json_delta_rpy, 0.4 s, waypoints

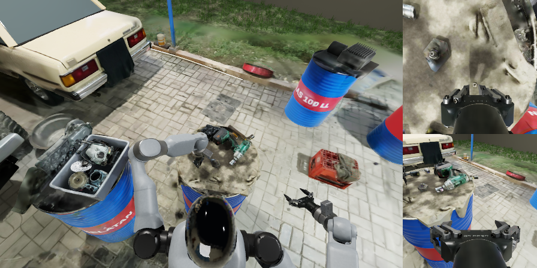R 302 -479 158, 77 27 -57, 35 -94 3, 102. L 507 55 21, 1 -1 -100, -85 52 -1, 22. Camera -107 26 1173, 62 2 -79, 4 -100 1

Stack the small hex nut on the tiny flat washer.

{"left": {"position": {"x": -0.4, "y": 2.3, "z": -8.4}, "rotation": {"roll": 0.3, "pitch": 0.2, "yaw": -0.8}, "grip": 0.06}}
